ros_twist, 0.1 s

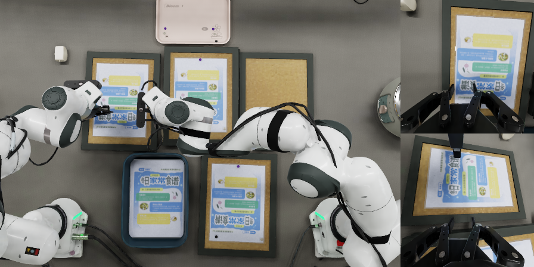R 414 170 40, 17 31 -93, 99 -5 16, 50. L 403 393 51, 5 -3 -100, 3 -100 3, 55. Camera 209 -1 1267, 9 0 -100, 0 -100 0

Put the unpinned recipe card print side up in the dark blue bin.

right_twist: {linear: {x: 0.006, y: 0.005, z: 0.000}, angular: {x: 0.00, y: 0.00, z: 0.00}}
right_gripper: {position: 0.050}
left_twist: {linear: {x: -0.003, y: 0.002, z: -0.030}, angular: {x: 0.00, y: 0.02, z: 0.00}}
left_gripper: {position: 0.055}
